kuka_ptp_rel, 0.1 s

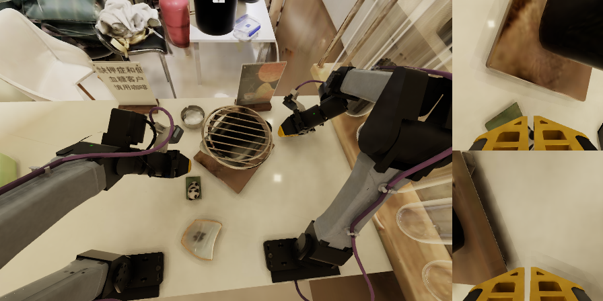R joints -19 125 87 -70 -37 -39, 350 -242 34, -4 66 -75, 23 -73 -65, 0. L joints -14 80 38 -25 38 -7, 242 63 73, 15 -67 -72, -31 -73 62, 0. Camera 62 -1 563, 41 -9 -91, -9 -99 6

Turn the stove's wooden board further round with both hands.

R: PTP_REL {A1 0.59, A2 0.80, A3 1.03, A4 -0.42, A5 -0.02, A6 -0.16}
L: PTP_REL {A1 -0.46, A2 0.57, A3 -0.97, A4 2.42, A5 -0.18, A6 -0.96}
